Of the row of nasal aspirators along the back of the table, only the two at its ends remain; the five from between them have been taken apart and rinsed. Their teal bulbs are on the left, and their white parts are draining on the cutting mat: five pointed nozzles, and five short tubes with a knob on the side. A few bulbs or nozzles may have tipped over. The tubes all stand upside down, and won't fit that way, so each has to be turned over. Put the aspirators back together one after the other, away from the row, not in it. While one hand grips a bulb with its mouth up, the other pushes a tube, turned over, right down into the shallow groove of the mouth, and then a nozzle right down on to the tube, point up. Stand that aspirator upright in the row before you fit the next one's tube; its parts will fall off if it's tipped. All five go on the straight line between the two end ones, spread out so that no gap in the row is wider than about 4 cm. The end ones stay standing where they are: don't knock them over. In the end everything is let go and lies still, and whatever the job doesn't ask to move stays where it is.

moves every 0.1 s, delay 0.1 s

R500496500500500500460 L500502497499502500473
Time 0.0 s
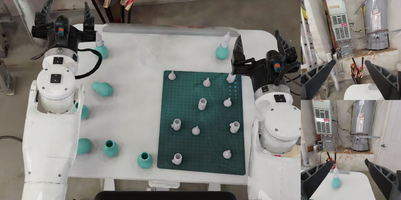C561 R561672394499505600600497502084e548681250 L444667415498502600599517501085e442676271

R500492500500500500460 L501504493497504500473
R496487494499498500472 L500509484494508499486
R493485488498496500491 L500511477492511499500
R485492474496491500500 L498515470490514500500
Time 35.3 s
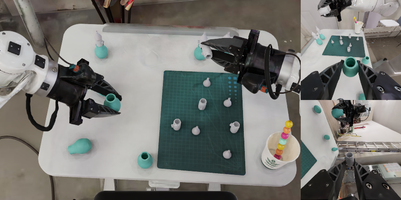C561 R522659376409503541499400507016e585668271 L477675347573568500499501400037e388633281

R474474485534496497490e505498497 L503472516501497499490
R470468483539497497490 L503471516501497499490
R466462482543499498490 L503472516
R464459481546501499490 L503471517501498500490
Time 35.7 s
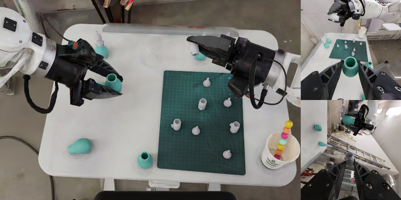C561 R513648372408489538493409459017e587667270 L479664353574567502502501400037e390632285

R462461478546502499490e502498503 L504472516501497500490
R463467479542503500490e500498505 L505473514
R463472480540506499490 L508477511501498499490
R461472481539508501490 L511481508
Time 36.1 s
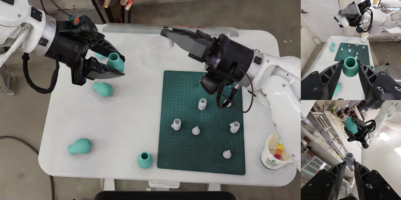C561 R498633366410469532485454412017e583669271 L481655358574567505506501400037e393630291

R463479482534508502490 L512487504
R466487485529507502490 L512489503
R474496490518504501490 L508494502
R482502495510502501490 L505496502
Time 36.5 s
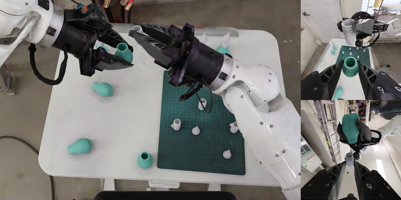C561 R485627360414456525475494403017e576672273 L486650359574567506506502400037e395630294

R490505499504501500490 L502498501
R493506500
R496504501
R497502501 Le498493500
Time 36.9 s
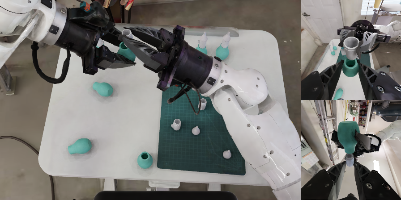C561 R482629360414455524474497403017e574672273 L487650359574567506506502400037e395629294

R498501501 Le497493500
L498500501
hold
hold
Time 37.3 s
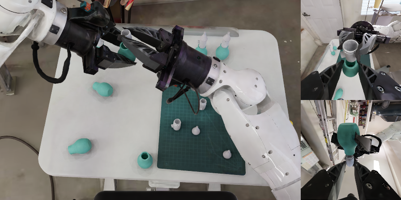C561 R482629360414455524474497403017e574672274 L487650359574567506506502400037e395628294

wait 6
R497500500500500497490
R495500500499500493490
R496500500499500495490
R497500500
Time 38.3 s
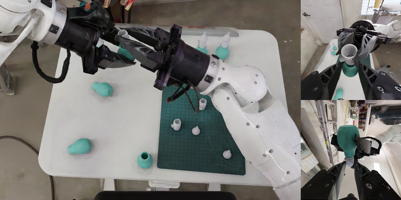C561 R480629360412460525474497403017e574672274 L487650360574567506506502400037e395628294

R497503500
R498502501
R499502501
R499503501
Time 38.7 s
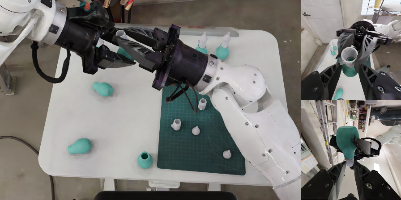C561 R479630360412460525474497403017e574672275 L487650360574567506507502400037e395628294

R500503500500501502490
R501503499501500504490
R502504499501500506490
R503504499501500506490
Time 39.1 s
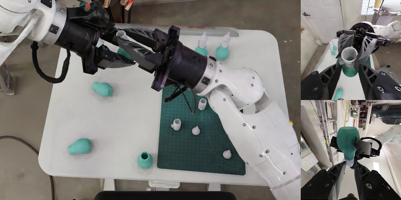C561 R480630360414455524474498404017e572673274 L487650360574567506507502400037e395628294

R503504500500500505490
R502504500500500505490
R501503500500500503490
R501503500
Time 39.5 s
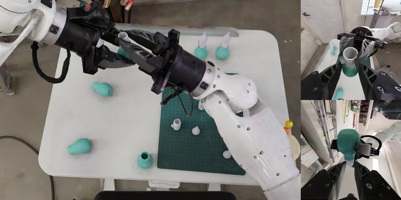C561 R481631360417449523474498404017e570674273 L487650360574567506506502400037e395628294

R501502500
R500502500
R500502500
R500502500
R500502500
R500502500
R500502500
R500502500
R500502500
R500502500499500500522
R500502500499500500522
R500501500500500500517
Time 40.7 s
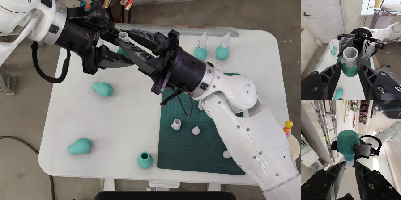C561 R481632360417450524474497403035e570674273 L487649360574567506507502400037e395628294

L500502499
hold
R501498500
R501498500
R502498500
R505497499
R512497497499500500500 L500502500
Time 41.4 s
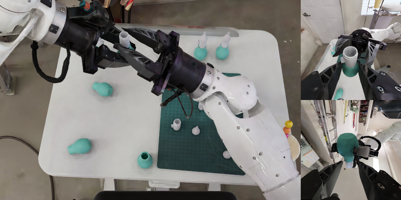C561 R481632360417450524474497403037e571674272 L487650360574567506506502400037e395628294

R518497495496499500500 L501503500
R522504494487498500500 L503508500
R524510493480497500500 L505512500
R521520492470496501500 L507518499
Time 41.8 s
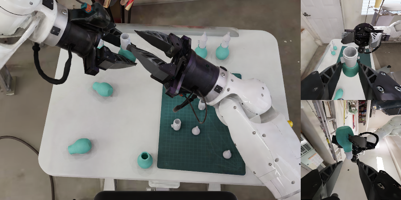C561 R489633358416454530477479405037e577673266 L488652360574567506507502400037e395629294

R518527492463495502500 L508521499
R516530491460496503500 L509523498
R516530492460498504500 L509523499
R516529491460500507500 L509523499
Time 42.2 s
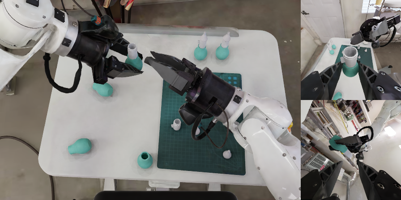C561 R496646356416472547486428432037e583673252 L491661360574567506506502400037e397632294

R516530491460502508500e506496465 L508523499
R516529491461503510500e503496466 L508523499
R516530491462504510500 L508523500
R516529492462508512500 L508523500
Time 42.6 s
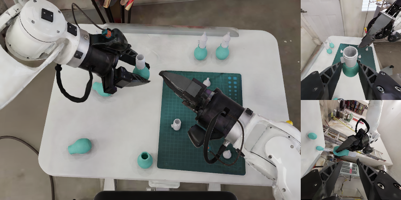C561 R503659353421493561498401485037e583672238 L494670359574567506506502400037e398636294

R516528492462510513500 L508523499
R515529491463511515500 L508523499
R515528492465513516500 L508523500
R515529492466516517500 L508523500
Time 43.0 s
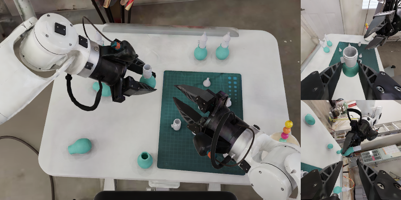C561 R509672350432513573522410537037e578672226 L498678359574567506506502400037e401640294

R515528492467517517500 L508523499
R515528491468519519500 L508523499
R516527493470521519500 L508523499
R515528492471523520500 L508523500
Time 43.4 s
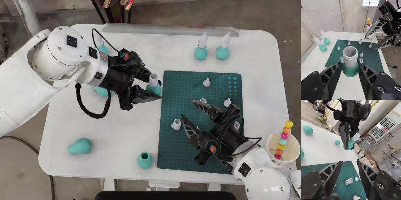C561 R516685347448534579558446561037e566672218 L501687359574567506506502400037e403643294

R514527493473524520500 L508523500
R513526493476525519500 L508522499
R514524494478526519500 L507521499
R509519494483521515500 L506517500
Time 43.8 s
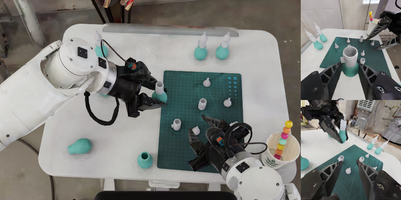C561 R523697344466551579588488546037e550672213 L504696359574567506506502400037e406646294

R508513497489516511500 L504513500
R504506499494509507500 L502507500
R501503499498503503500 L501504500
hold
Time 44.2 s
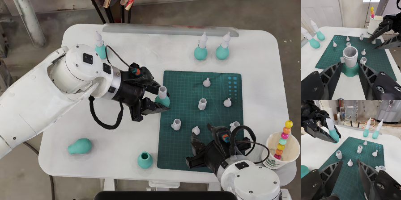C561 R524701343472555578594501533037e539671212 L505699359574567506506502400037e408648295

hold
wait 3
R500503502
R500506504
R499512507
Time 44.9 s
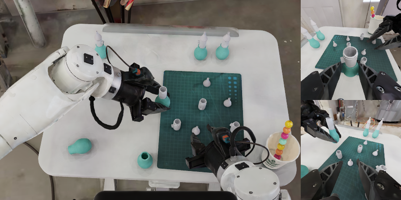C561 R524702343472556578594502533037e539671212 L505699359574567506506502400037e408648295

R498516509
R497518509
R497517510499501500500
R498513508
